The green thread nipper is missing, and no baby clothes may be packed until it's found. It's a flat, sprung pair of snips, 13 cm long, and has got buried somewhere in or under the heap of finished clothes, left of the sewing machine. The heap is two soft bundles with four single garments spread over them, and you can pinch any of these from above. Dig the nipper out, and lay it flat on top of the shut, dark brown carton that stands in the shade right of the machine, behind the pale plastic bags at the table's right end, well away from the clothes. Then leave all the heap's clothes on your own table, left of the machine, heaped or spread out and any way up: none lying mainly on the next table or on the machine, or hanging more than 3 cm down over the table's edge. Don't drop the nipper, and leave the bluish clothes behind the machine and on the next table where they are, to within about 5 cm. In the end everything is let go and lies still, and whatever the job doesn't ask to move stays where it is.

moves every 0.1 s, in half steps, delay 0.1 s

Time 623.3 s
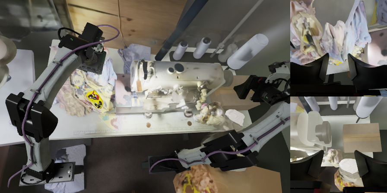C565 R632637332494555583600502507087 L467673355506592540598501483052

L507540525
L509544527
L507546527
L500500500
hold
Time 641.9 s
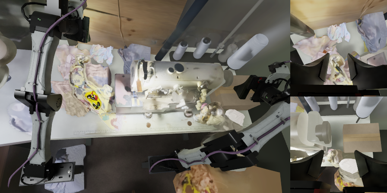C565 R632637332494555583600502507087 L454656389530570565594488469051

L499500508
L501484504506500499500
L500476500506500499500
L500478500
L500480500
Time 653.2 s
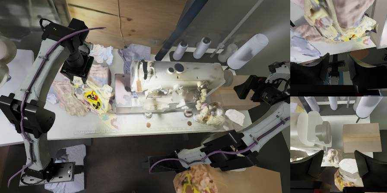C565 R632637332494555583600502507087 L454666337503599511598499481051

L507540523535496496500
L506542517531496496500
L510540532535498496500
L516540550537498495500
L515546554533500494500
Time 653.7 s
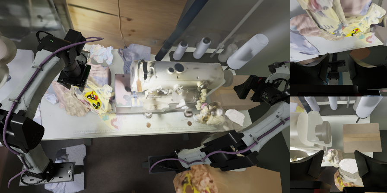C565 R632637332494555583600502507087 L453670330502599512598500482051

L517546555531500494500
L515542552531500494500
L514538548531500494500
L514536546531500496500
L514532546531500494500
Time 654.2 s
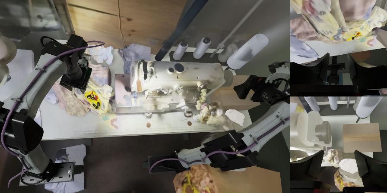C565 R632637332494555583600502507087 L453676330502599513598500482051

L514530546531500494500
L515526544531498494500
L513520544529498496500
L513516542529500496500
L513516542529500496500
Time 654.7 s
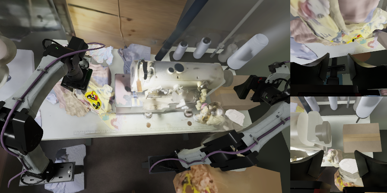C565 R632637332494555583600502507087 L453678331502599514598500483051

L513516542529500496500
L513516542529500496500
L513516542527500495500
L511516544525500495500
L510518546521500495500
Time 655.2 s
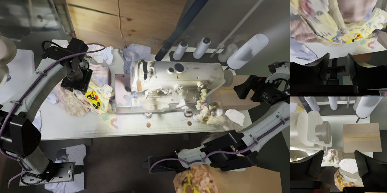C565 R632637332494555583600502507087 L453678330502598518598501482051

L512514546519500494500
L513506544519500494500
L511502540517500494500
L508502531513500496500
L507500525510500497500
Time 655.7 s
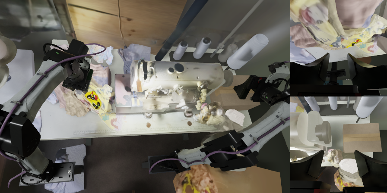C565 R632637332494555583600502507087 L454680333503597523598501482051

L504500517506500497500
L503500508
hold
hold
hold
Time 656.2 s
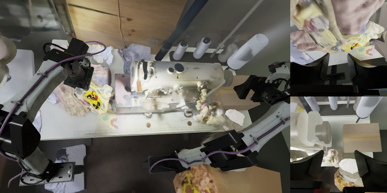C565 R632637332494555583600502507087 L455680336505596527598500482051

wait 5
L500506500
L499512504
L499516506
L501520508
L503524510
L502524512
L502530512
L502532514
L502534512
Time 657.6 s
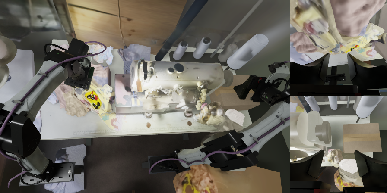C565 R632637332494555583600502507087 L455681337505596528598500482051

L502532514
L502532514
L502532514
L500534514
L500534514
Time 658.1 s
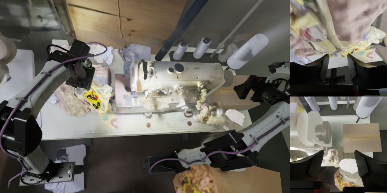C565 R632637332494555583600502507087 L456684339505596528598500482051

L500532514
L500532516
L500534516
L500532516
L500534518
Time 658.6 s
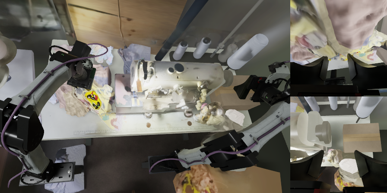C565 R632637332494555583600502507087 L456687340505596527598500482051

L500534518
L500532516
L500536518
L499540520
L500500500500500500500
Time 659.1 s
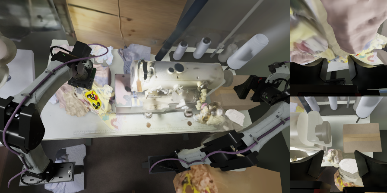C565 R632637332494555583600502507087 L456688341505596527598500483051

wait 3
L500512500
L500522500
L500522500500500500460
L500520500500500500460
L501520504500500500462
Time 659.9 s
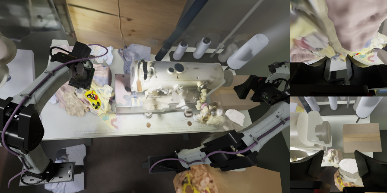C565 R632637332494555583600502507087 L456689340505596528599500483030

L501518506500500500481
L501516504498500500483
L501516504498500500483
L501516504500500500483
L498478512508500499490
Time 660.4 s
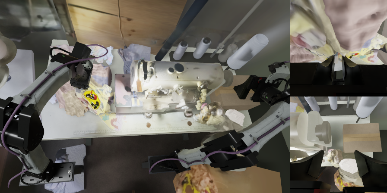C565 R632637332494555583600502507087 L456689340505596528599500483018

L493438521516500498490
L490402529525500497490
L487366537533502494490
L483336538539502493490
L480324530539502493490
L482360516531500496490
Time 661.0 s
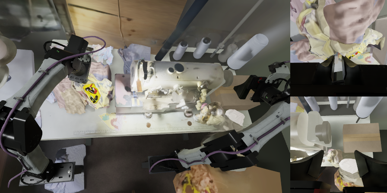C565 R632637332494555583600502507087 L455678346507592538599500483018

L482366512529500496490
L479368505527500497490
L478350511529502496490
L476338513533502496490
L482376502525502497490
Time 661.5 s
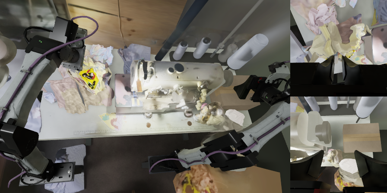C565 R632637332494555583600502507087 L453656352510583554599499483018

L487428488512502500490
L491468479
L492474481
L492470485
L494470487
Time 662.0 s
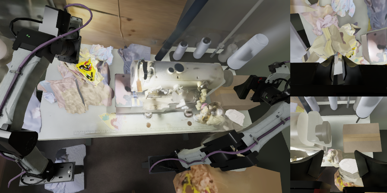C565 R632637332494555583600502507087 L452648353510580559599500484018

L493468489
L495472491
L497478494
L501484494
L502490498
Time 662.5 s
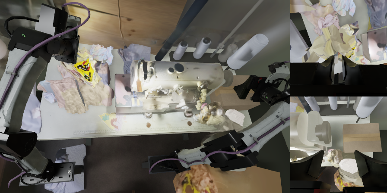C565 R632637332494555583600502507087 L451645352510580560599501483018

L502496500
L504498502
hold
hold
hold
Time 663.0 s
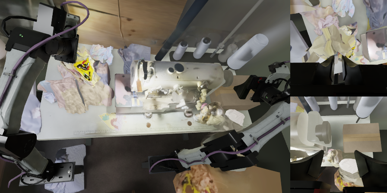C565 R632637332494555583600502507087 L451643352510579561598500483018

L502504500
L502504502
L502504502
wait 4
L498506518501488490490
L493508535503476480490
L491508551504464470490
L489510567507458465490
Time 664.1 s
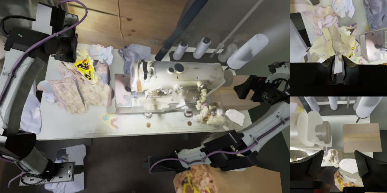C565 R632637332494555583600502507087 L450643352510578561599496488017

L494514578507456463490
L498514580509456461490
L498512582509456461490
L498508582511456461490
L496508582511454461490
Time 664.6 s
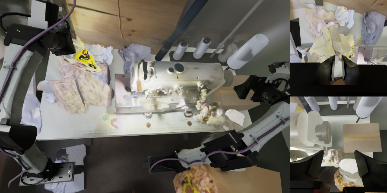C565 R632637332494555583600502507087 L448645361509575565596477513017

L494510582511454461490
L491508584511454461490
L489508585511452461490
L489508585511452461490
L487510583511452461490
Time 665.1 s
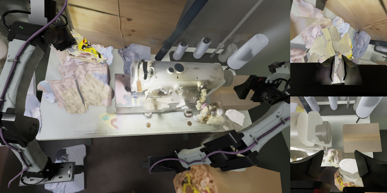C565 R632637332494555583600502507087 L447647372507571570582456536017

L486518579509452463490
L484526577509452463490
L485540573505454460490
L485552571501454460490
L486578563495456459490
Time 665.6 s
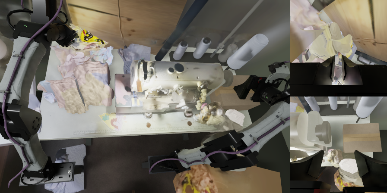C565 R632637332494555583600502507087 L447648382506568574559438552017

L489602557489460458490
L492618549485462456490
L496620548485466456490
L499590538490474464490
L502588534492478467490
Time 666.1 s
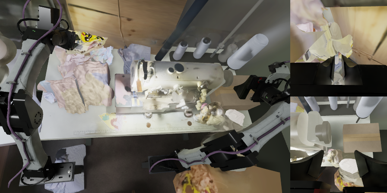C565 R632637332494555583600502507087 L445664388505572569530433568017

L504590533494480467490
L502580529495484475490
L499588524492488481490
L499584520494490485490
L498582518494492487490
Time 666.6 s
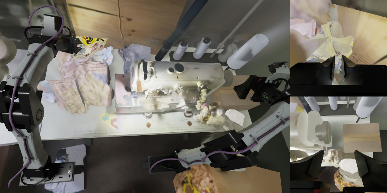C565 R632637332494555583600502507087 L446674391509574567514432572017

L498572516495494491490
L496570514495496493490
L497566510497496496490
L495566507496496498490
L495566507494496497490
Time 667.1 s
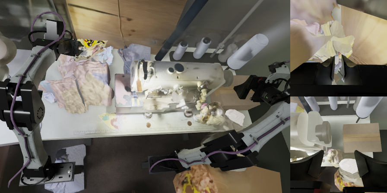C565 R632637332494555583600502507087 L447680392511574567510433573017

L495568505492498499490
L496572503492498499490
L496576501490498499490
L496580498488498498490
L499578496488498498490
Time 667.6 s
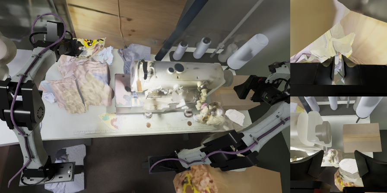C565 R632637332494555583600502507087 L446681393511572569509431571017

L499576492486498498490
L499576490486498498490
L499576490484498500490
L499576490484498500490
L500574488484498500490
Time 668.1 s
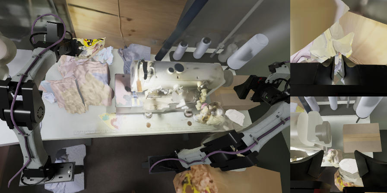C565 R632637332494555583600502507087 L446681394510571570509429570017

L500572486484500500490
L501568480482500500490
L501562478482500502490
L501560476480500501490
L503560474480500501490
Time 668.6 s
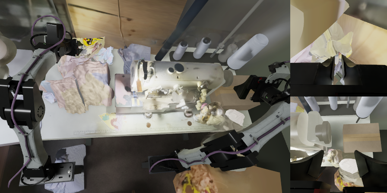C565 R632637332494555583600502507087 L445682396510569572507427568016

L501558474480500501490
L504536488490500501490
L504512501500500500490
L504516499498500500535
L502518496496500499535
L503518492494502501529
L504528484488502500505
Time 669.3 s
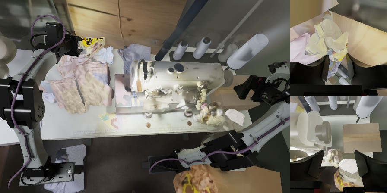C565 R632637332494555583600502507087 L445681398510566575506425566048

L506522487492502501500
L505500495
L504492497
L504486501
L504486502
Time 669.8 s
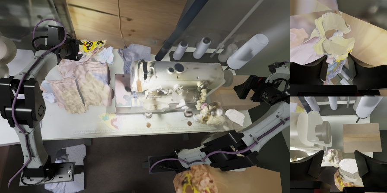C565 R632637332494555583600502507087 L445687396510571570506429570051

L501446478
L496406453
L495372431502500500500
L494340421
L495366445508500499537
